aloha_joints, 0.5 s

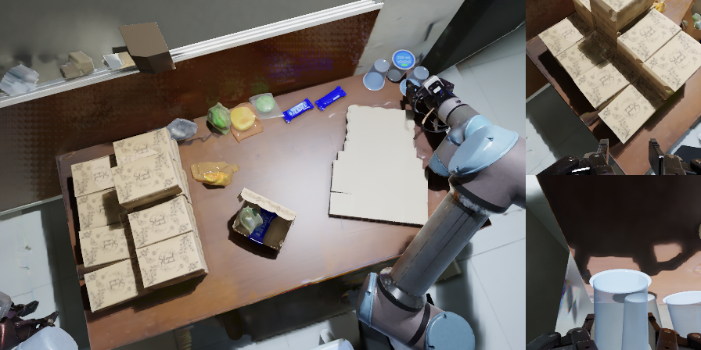R joints 44 -44 109 -204 -51 -28, 698 -601 51, 87 0 -50, -1 100 0, 54. L joints 113 -111 114 -100 -106 245, 314 509 304, 22 -20 -96, -67 -74 0, 45. Camera 215 66 1146, 28 -9 -95, -30 -96 0
[1.974, -1.943, 1.984, -1.740, -1.849, 4.280, 0.51, 0.762, -0.775, 1.899, -3.554, -0.894, -0.484, 0.61]

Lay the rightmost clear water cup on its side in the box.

[1.974, -1.943, 1.984, -1.740, -1.849, 4.280, 0.51, 0.706, -1.088, 2.036, -3.347, -0.851, -0.533, 0.35]
